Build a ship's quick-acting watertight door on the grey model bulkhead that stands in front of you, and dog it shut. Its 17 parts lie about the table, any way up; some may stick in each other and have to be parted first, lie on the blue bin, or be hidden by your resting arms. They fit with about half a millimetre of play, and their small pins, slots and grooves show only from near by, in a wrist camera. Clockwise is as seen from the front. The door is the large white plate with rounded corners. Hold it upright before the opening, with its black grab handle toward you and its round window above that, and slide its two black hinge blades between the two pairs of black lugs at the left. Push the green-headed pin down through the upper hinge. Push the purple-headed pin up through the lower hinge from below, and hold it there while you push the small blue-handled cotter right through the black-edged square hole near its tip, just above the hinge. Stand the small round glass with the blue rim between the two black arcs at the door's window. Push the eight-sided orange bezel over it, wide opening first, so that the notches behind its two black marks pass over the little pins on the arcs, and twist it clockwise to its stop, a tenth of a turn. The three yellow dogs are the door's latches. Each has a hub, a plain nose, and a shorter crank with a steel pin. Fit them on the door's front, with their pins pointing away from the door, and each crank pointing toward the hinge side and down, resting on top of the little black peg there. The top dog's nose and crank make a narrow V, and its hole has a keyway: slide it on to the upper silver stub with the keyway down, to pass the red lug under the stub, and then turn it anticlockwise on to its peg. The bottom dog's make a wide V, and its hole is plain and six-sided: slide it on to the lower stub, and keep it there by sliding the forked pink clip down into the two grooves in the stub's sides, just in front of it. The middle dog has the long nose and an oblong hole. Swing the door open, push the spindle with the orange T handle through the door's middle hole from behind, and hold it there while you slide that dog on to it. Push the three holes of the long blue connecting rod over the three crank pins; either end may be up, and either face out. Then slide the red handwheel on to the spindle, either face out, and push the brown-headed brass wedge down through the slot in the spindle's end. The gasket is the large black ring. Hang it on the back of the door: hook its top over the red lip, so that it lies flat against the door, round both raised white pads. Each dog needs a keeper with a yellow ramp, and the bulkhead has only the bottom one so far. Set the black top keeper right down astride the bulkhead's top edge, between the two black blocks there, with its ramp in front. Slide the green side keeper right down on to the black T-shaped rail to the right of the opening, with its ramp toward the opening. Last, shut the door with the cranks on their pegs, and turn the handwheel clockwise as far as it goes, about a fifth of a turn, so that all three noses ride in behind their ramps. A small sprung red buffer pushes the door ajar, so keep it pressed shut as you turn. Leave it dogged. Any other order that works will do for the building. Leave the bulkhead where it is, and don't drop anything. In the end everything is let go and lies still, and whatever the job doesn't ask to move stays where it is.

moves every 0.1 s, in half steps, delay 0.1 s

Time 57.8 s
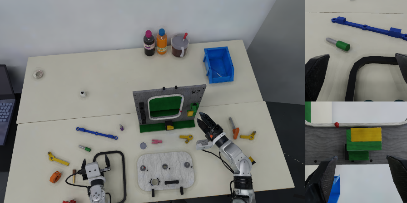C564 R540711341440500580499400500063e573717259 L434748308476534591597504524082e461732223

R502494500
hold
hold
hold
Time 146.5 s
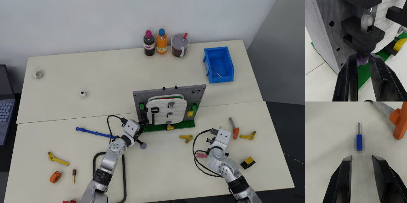C564 R566747328528570565592499461024e577713259 L487734341557538572579499438013e447713263

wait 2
R505514512
R510526525
R510528523
R506528519
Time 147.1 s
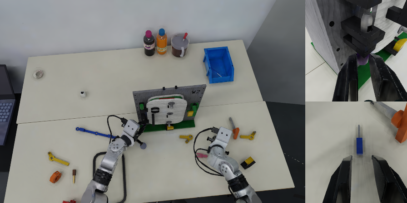C564 R567749330528570566592500460024e576713260 L487734341557538572579499438013e447713263

R505524516
R503522516
R503518512498500500500
R501516512
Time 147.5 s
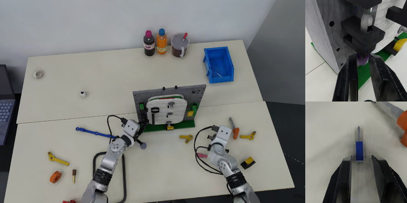C564 R569753333528570565592500460024e574714262 L487734341557538572579499438013e447713263

R499514510
R499514510
R501512510
R499510508
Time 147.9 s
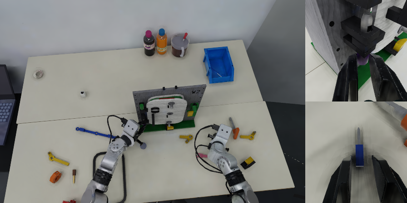C564 R570755335528571565592500460024e573714263 L487734341557538572579499438013e447713263

R498508504
R496504502
R494502503
R494500501
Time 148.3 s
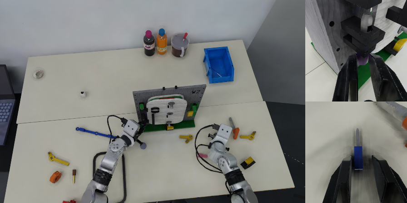C564 R570756336528571565591500460024e573714264 L487734341557538572579499438013e447713263

R494500501
R494500499
R496500500
R496500500
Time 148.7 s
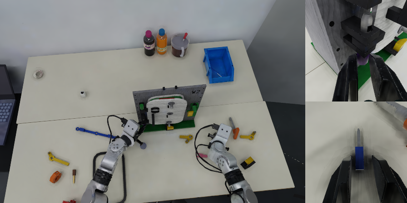C564 R570756336528571565592500460024e573714264 L487734341557538572579499438013e447713263

hold
hold
R500500500500500500476
R500502500500500500476
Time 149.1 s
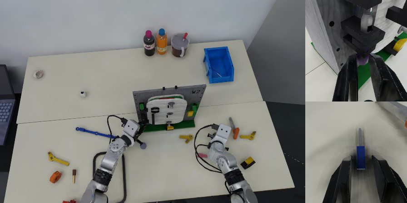C564 R570756336528571565592500460012e573714264 L487734341557538572579499438013e447713263

R500500500500500500489
R500500500500500500493
R500500500500500500493
R500500500500500500493
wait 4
R502480500
R502460500
